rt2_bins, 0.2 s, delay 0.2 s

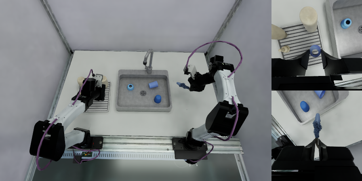R 287 -311 183, 25 48 -84, 88 -47 -1, 11. L 292 242 87, 71 -15 -69, -18 -98 4, 43. Camera -169 15 931, 50 0 -86, 1 -100 1

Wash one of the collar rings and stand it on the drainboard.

0 128 128 128 128 128 128 255 127 128 126 128 129 128 255
